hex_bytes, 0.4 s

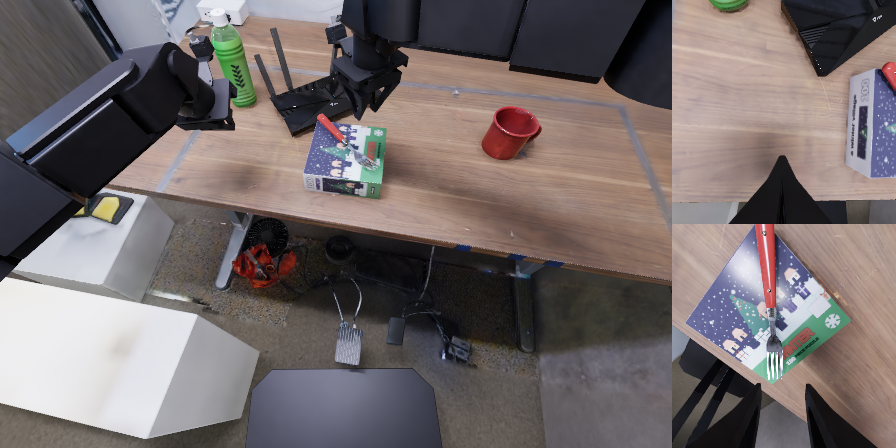R 53 355 440, 1 100 -1, 82 0 58, 33. L -197 390 440, 21 89 41, 98 -19 -9, 0. Base. Camera 516, 0 87 50, 100 0 0

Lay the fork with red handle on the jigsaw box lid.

8157FF7BE7FD8127FFA98800800800800800800FFF800800800
